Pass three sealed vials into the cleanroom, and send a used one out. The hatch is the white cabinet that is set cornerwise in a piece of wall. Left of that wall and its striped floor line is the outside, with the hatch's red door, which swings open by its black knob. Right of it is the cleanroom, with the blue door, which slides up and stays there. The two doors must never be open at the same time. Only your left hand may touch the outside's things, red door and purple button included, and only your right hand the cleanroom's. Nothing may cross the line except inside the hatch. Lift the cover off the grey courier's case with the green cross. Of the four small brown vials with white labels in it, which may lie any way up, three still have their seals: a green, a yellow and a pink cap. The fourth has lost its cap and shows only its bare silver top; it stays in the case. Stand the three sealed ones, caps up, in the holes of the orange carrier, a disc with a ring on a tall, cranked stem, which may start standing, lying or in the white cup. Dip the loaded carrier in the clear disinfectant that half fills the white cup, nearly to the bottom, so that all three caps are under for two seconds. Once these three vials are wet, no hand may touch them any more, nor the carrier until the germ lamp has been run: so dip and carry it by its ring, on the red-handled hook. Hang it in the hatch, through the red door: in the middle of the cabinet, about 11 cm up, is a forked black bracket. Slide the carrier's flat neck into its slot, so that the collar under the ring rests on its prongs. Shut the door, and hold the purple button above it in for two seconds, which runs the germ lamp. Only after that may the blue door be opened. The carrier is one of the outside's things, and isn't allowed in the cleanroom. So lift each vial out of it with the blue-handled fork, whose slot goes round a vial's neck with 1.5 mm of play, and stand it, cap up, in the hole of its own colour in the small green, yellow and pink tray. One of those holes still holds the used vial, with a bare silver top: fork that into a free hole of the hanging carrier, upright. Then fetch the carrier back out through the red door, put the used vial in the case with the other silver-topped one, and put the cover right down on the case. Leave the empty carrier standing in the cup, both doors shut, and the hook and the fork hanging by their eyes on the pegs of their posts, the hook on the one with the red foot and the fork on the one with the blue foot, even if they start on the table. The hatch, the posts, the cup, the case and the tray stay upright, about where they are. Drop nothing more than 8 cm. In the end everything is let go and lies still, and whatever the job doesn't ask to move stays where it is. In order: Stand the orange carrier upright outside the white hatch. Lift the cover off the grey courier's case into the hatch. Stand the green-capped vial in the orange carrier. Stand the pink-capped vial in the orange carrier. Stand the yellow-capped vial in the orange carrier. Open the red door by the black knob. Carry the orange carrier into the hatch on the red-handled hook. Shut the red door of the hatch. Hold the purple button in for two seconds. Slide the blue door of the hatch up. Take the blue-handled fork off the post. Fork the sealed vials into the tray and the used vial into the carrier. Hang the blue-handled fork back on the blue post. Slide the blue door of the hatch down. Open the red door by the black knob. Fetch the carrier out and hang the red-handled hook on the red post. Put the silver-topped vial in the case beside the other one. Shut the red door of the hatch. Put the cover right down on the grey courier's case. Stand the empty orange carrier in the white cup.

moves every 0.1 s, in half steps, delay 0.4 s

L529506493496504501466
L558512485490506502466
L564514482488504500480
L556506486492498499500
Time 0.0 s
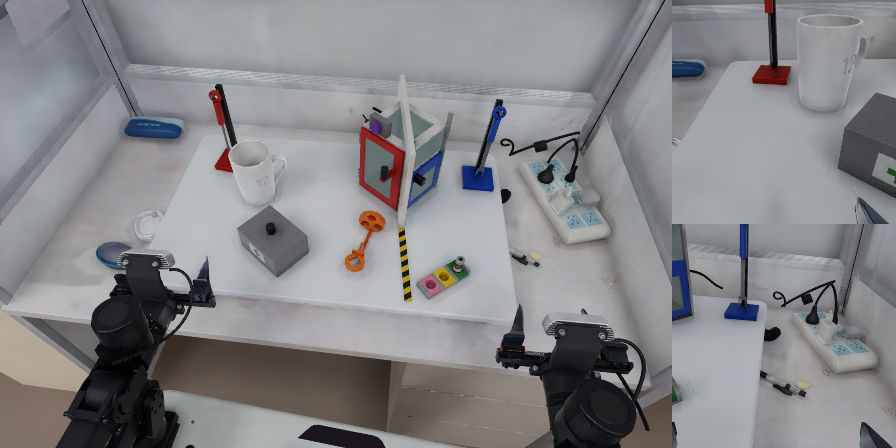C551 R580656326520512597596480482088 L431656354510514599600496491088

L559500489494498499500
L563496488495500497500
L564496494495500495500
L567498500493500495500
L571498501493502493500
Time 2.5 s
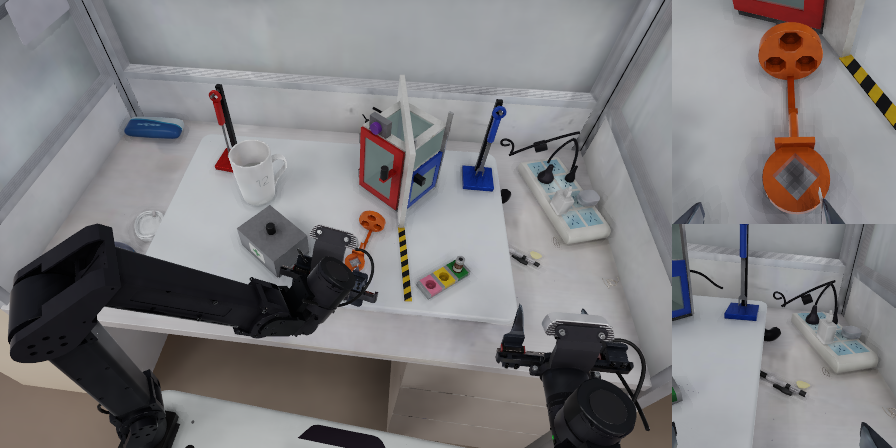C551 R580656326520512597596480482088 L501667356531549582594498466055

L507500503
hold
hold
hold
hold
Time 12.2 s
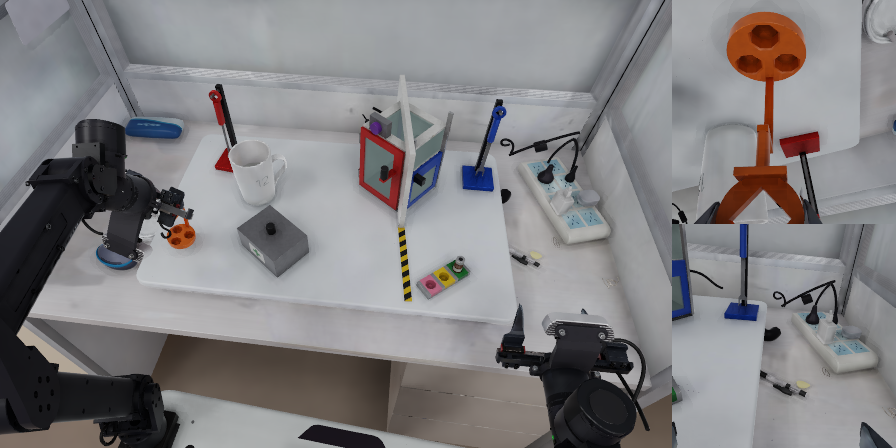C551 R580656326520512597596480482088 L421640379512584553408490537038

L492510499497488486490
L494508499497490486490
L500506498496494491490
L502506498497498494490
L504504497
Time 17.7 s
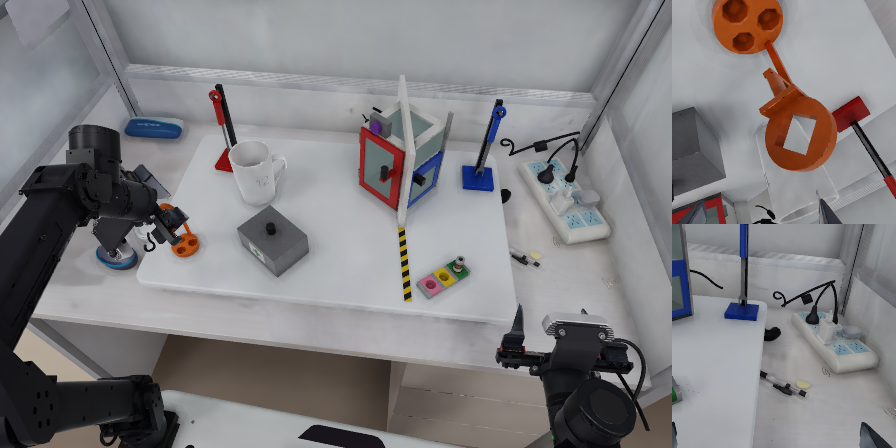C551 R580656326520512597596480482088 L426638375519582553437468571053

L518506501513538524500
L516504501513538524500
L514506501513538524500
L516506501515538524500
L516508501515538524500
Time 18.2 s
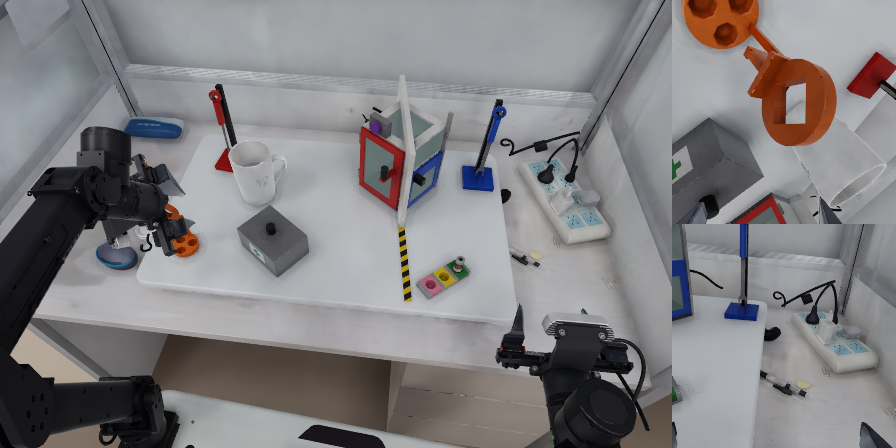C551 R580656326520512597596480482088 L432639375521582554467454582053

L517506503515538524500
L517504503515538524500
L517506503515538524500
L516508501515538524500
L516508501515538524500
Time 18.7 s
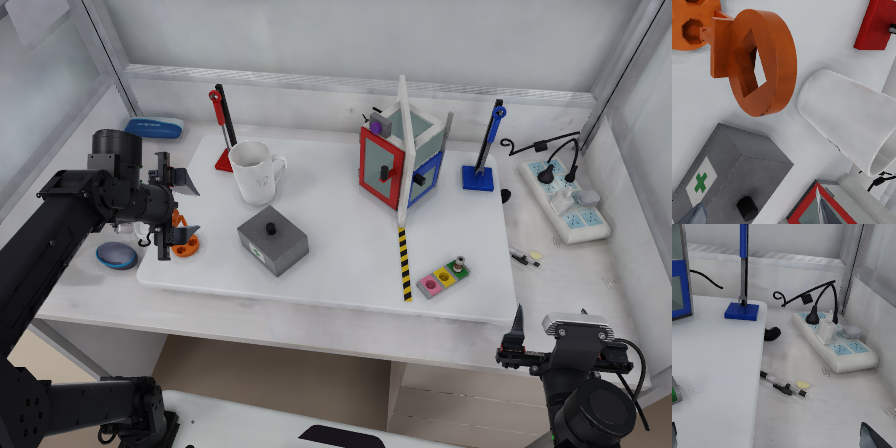C551 R580656326520512597596480482088 L437640374524580555504443582053

L516506501515538524500
L517506503514538522500
L517508503514538522500
L519506503516538521500
L521506502516538523500
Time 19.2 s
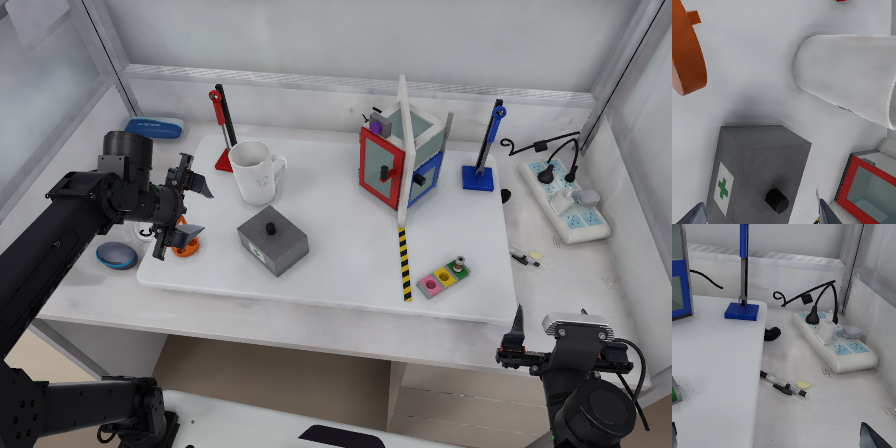C551 R580656326520512597596480482088 L442641373527579556534438571053

L519506503516538523500
L517508503516538523500
L516508501518538521500
L516508501518538521500
L519506503518538521500
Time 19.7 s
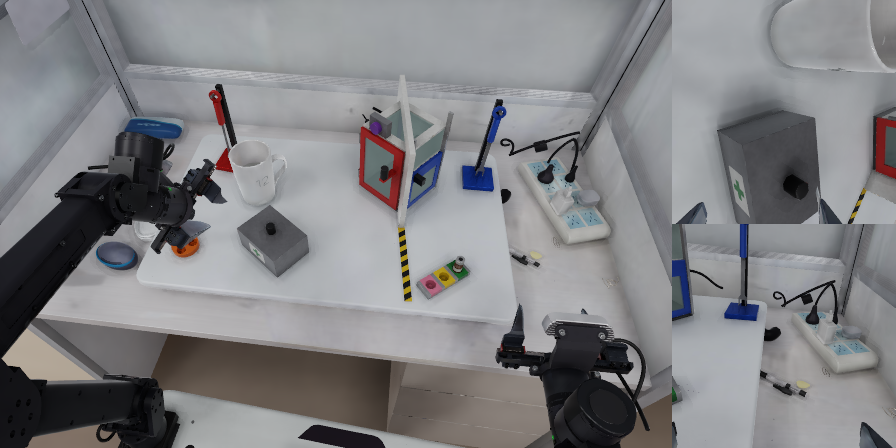C551 R580656326520512597596480482088 L446642372531577556562439550053

L519504503518538521500
L519506503518538521500
L519506503518538521500
L521506502518538521500
L521506502520538521500
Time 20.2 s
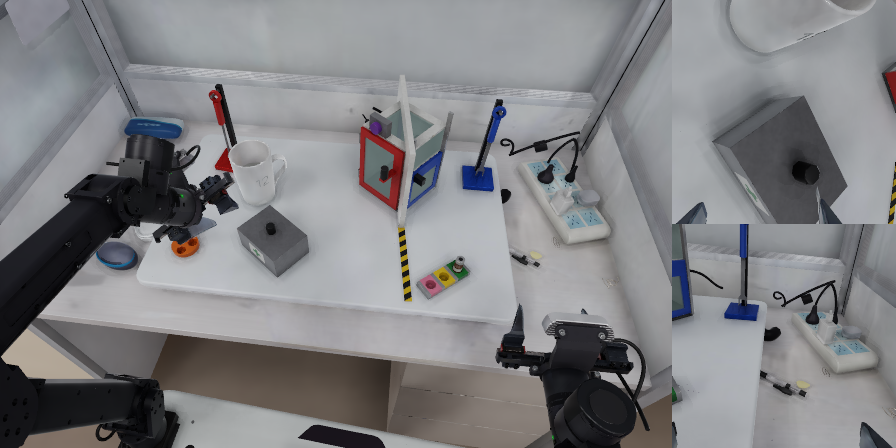C551 R580656326520512597596480482088 L450643370535575555583448518053

L519506503520538521500
L519506503520538521500
L521506502520538521500
L520506500520538521500
L519504503520538519500
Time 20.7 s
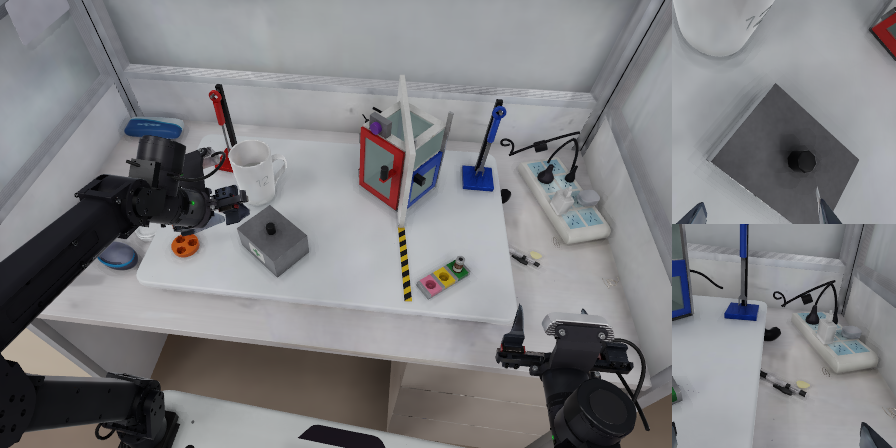C551 R580656326520512597596480482088 L454645370539574555591460490053

L519506503520538519500
L521504502520536519500
L521502502519536517500
L514502501515526514500
L515502503514526512500
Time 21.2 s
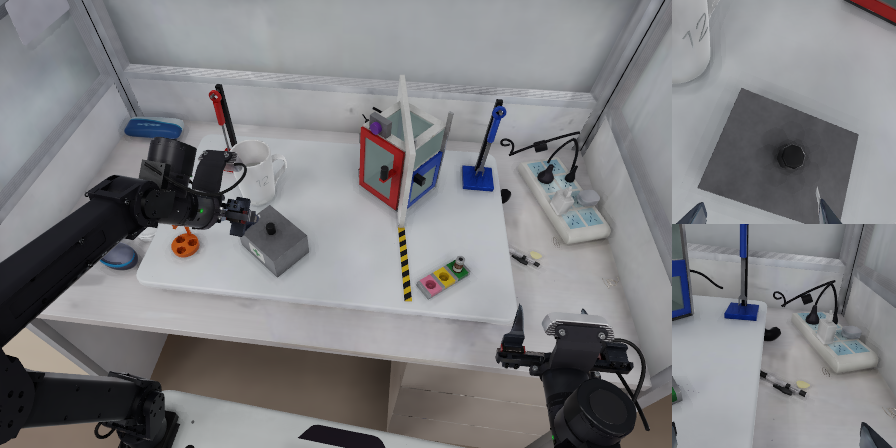C551 R580656326520512597596480482088 L457647369544573552587479456053

L517502503517528513500
L513500504514524512500
L509498504509514506500
L505498505504506501500
L505498503
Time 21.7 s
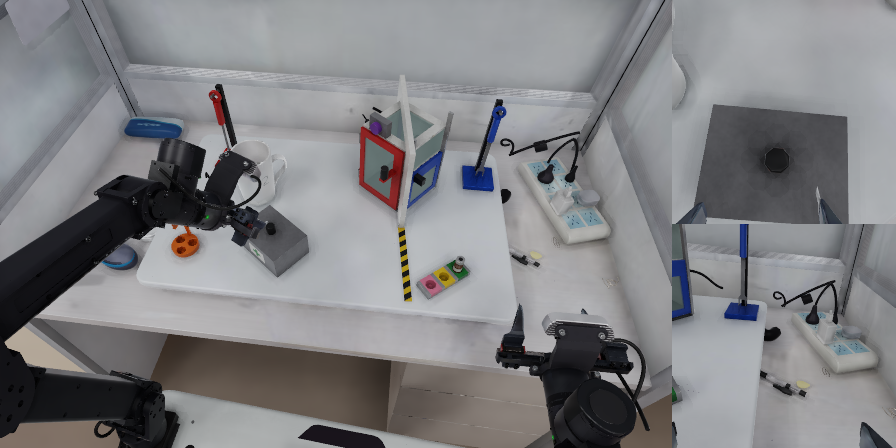C551 R580656326520512597596480482088 L460648368547573550578493437053

L505498503
L505498503
L503498504
hold
hold
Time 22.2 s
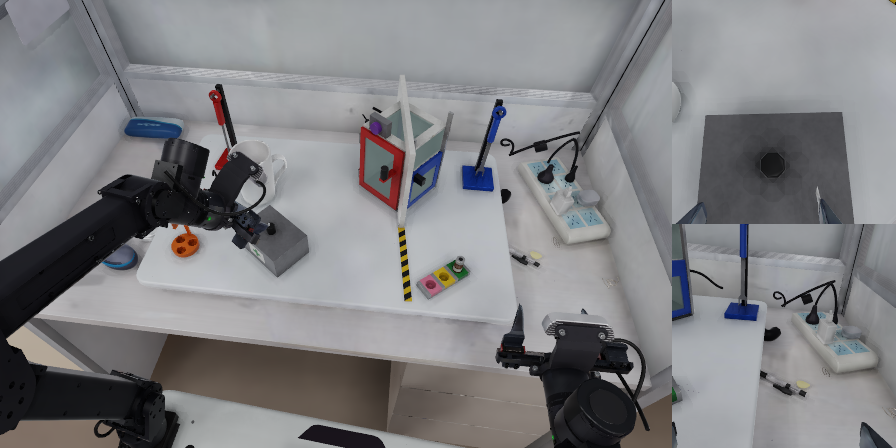C551 R580656326520512597596480482088 L461648368548573549573498431053

hold
hold
L509520506502500500487
L516536511502500500487
L514538510500500500493
L508532513
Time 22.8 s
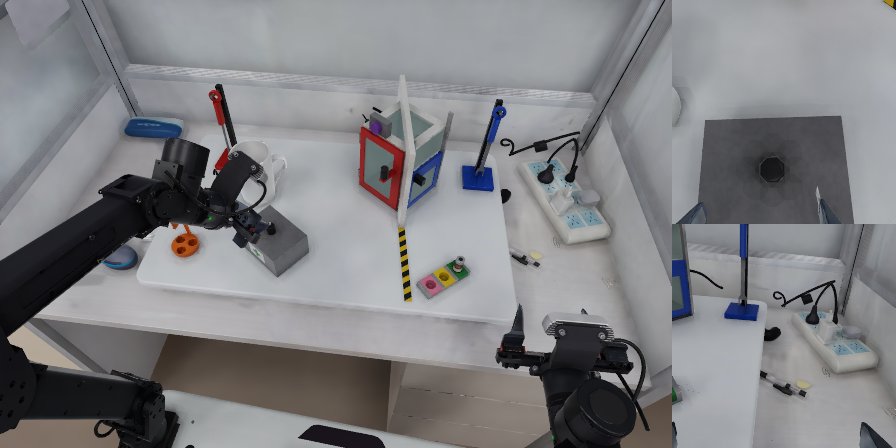C551 R580656326520512597596480482088 L461648369549572549572499431053

L508528511
L508528509
L505522507
L503518506
L503518504
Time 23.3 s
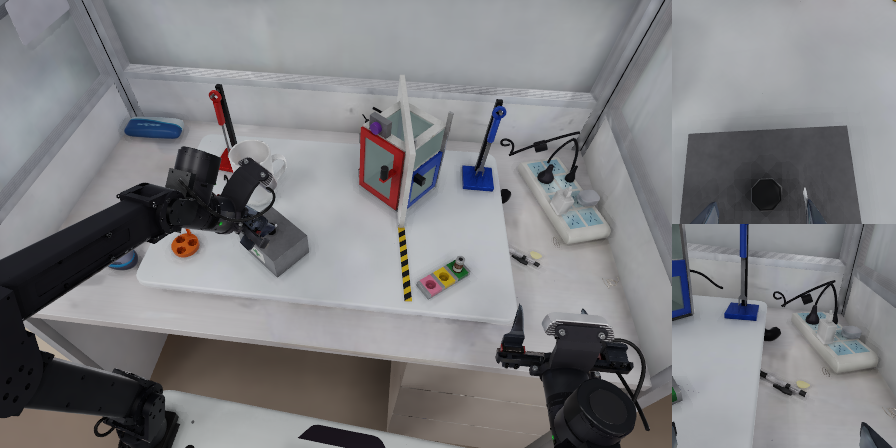C551 R580656326520512597596480482088 L464654371550571550571499429041

L503518504
L503520504
L501516504
L498512502
L498506500
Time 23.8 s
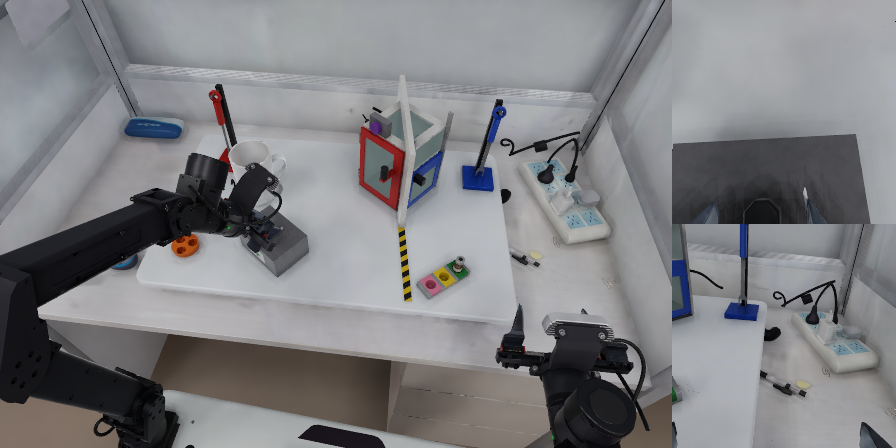C551 R580656326520512597596480482088 L466658373550571550571499429041

L498506498
L495506497
L495506497
L498504498
hold
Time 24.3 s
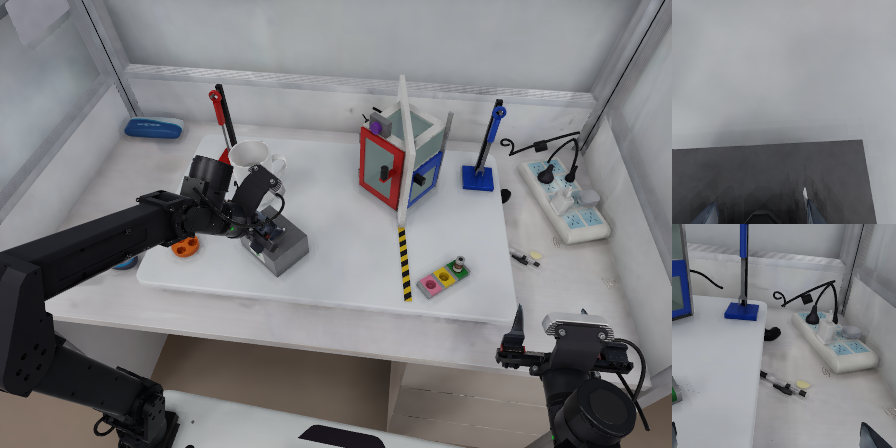C551 R580656326520512597596480482088 L467660373550571550571499429041

hold
L500500500500500500460
L500500500500500500460
L500500500500500500474
L500500500500500500484
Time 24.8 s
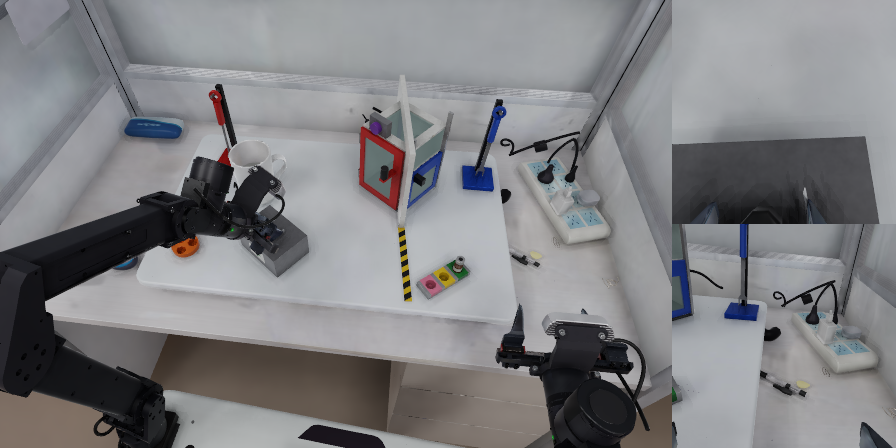C551 R580656326520512597596480482088 L466660373549571550572499430041

L500500500500500500484
L500500500500500500484
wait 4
L500474498
L500448498
L500426498
L500424500
L518442487498510500490
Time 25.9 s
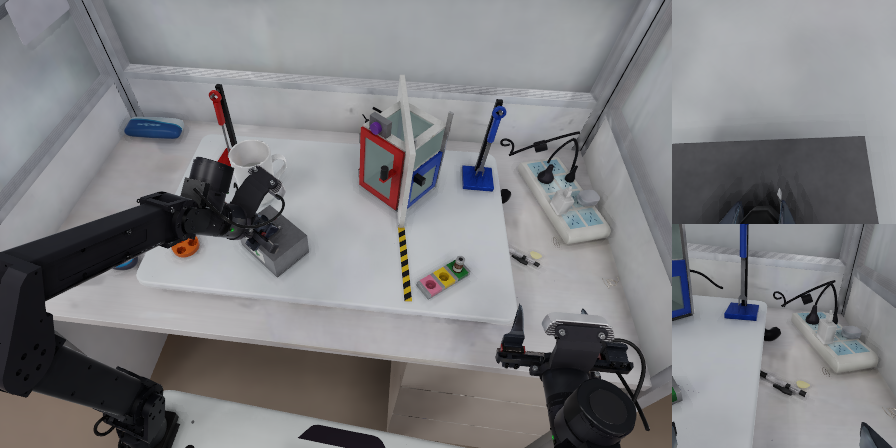C551 R580656326520512597596480482088 L466660373549572549572499430017

L538456473498520500490
L558474461500530500490
L567486457500536498490
L551492468500530498490
L551492470500530498490
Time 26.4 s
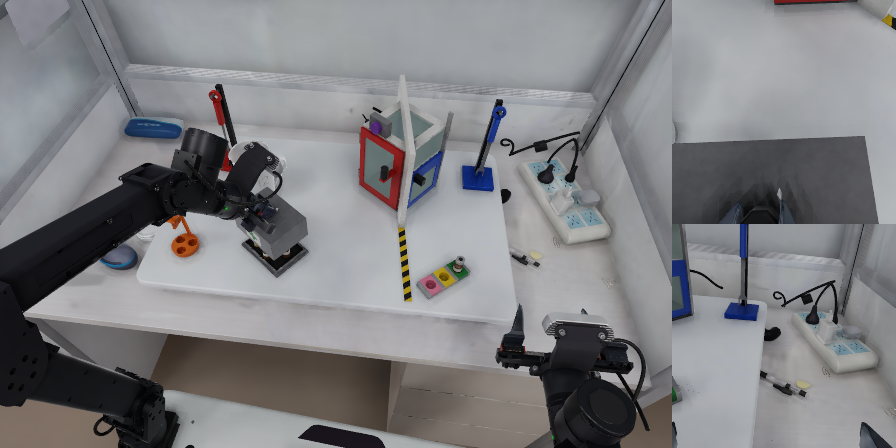C551 R580656326520512597596480482088 L468646372550572548570499429017

L561490466502534500490
L553490468502530498490
L553490468502530498490
L561490464502534498490
L553492470499530496490
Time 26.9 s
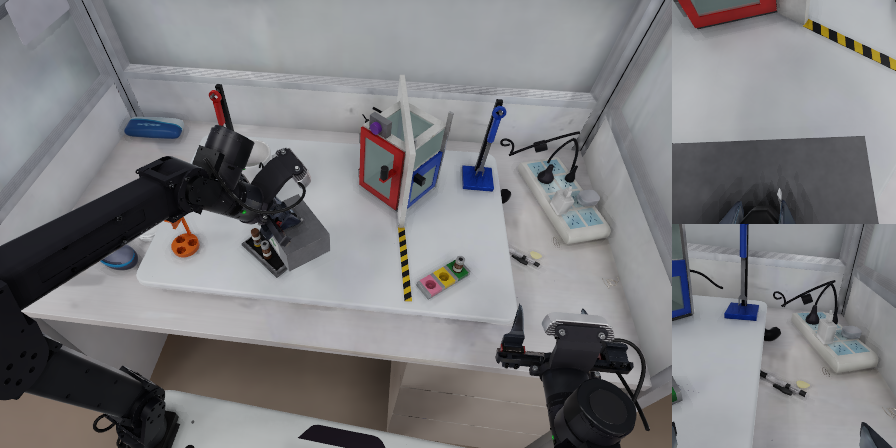C551 R580656326520512597596480482088 L480644364559573535552499414017

L554496472499532496490
L562502470502536498490
L550500475502528498490
L549508481499530496490
L559518487499536496490
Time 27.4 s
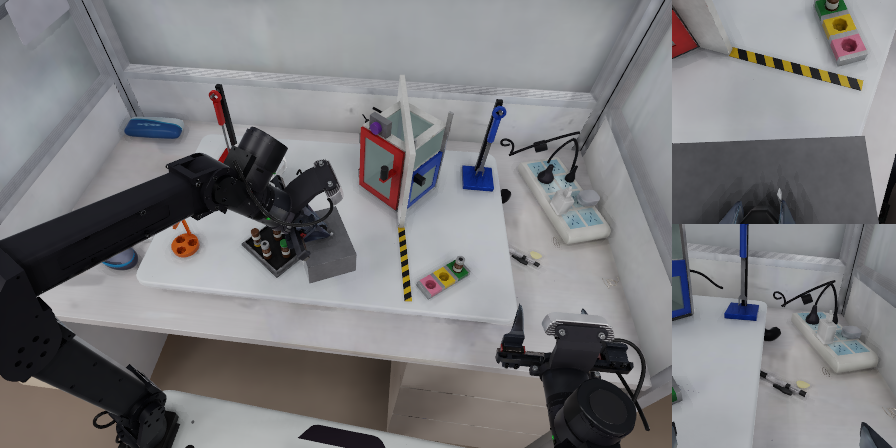C551 R580656326520512597596480482088 L492644357566572520530499405017

L546514485499530496490
L541518488501528496490
L542520498501526496490
L544528498501526496490
L528510495501518496490
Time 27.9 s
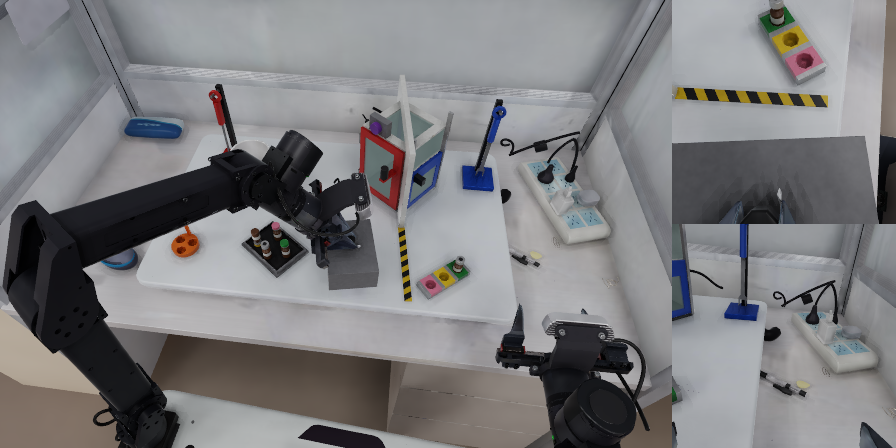C551 R580656326520512597596480482088 L503649354568573504507499400017

L518506497501512494490
L512510498499508494490
L509516496499506494490
L508512497499504494490
L509508496499504494490
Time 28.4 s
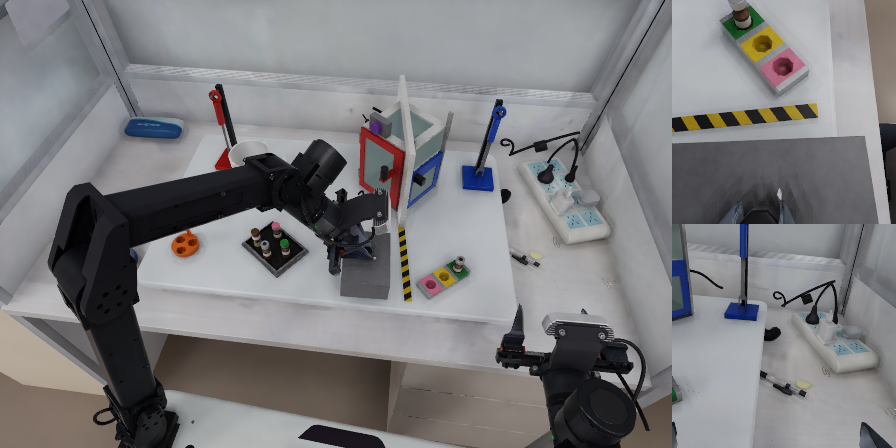C551 R580656326520512597596480482088 L509655354568573495493499400017

L508506497499504494490
L505510495497504496490
L505510495497504496490
L506510497499504496490
L506504497499504494490
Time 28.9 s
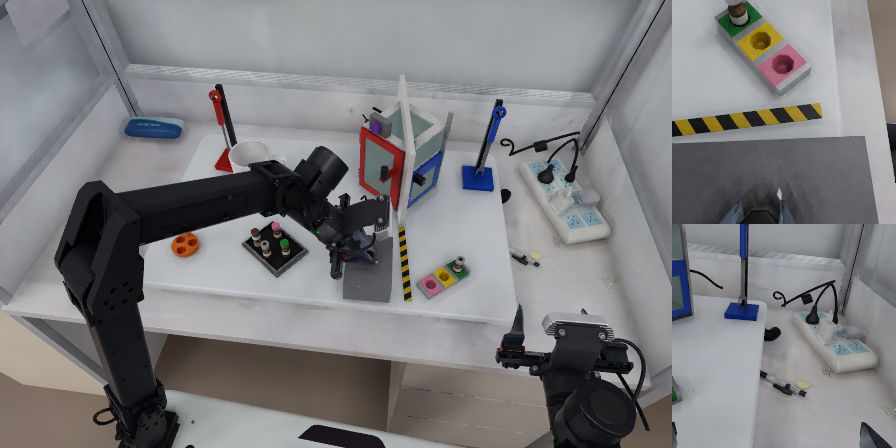C551 R580656326520512597596480482088 L510659354568573494491500400017

L506498497499502494490
L504498497
L503498495
L501498496
L501498496
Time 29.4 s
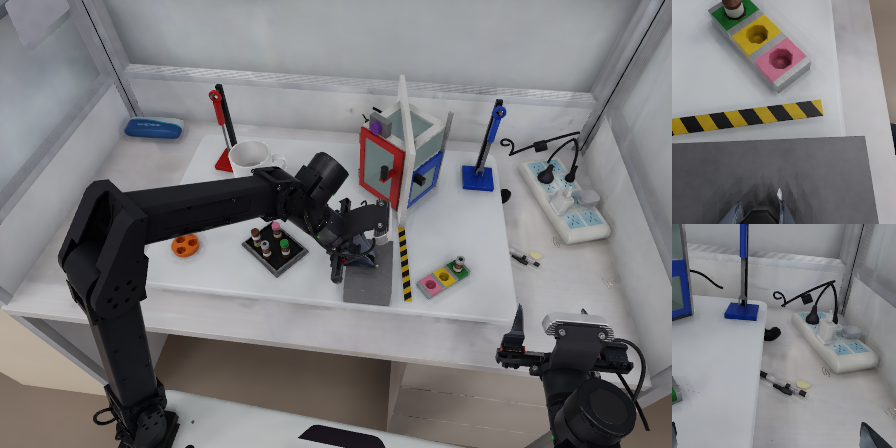C551 R580656326520512597596480482088 L510662354569572493490500400017

L502498498
hold
L502498498
L501498496
hold
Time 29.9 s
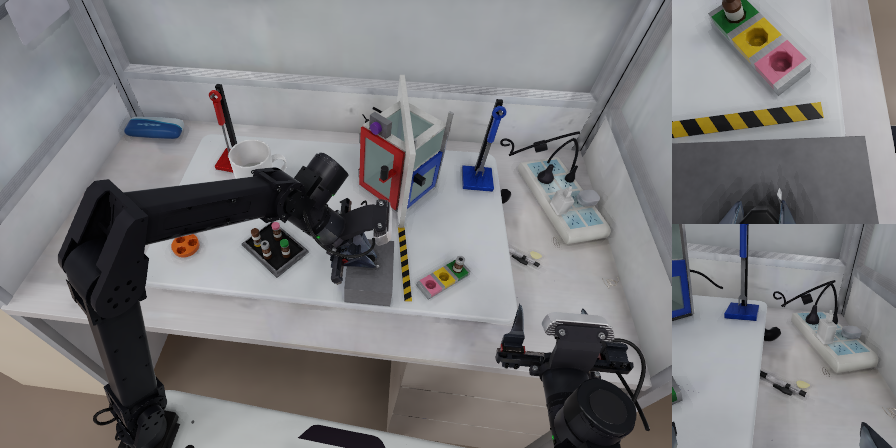C551 R580656326520512597596480482088 L511662354570571493490500401017

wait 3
L500498500500502500518
L500498500500500500518
L500498502500500500514
hold
hold
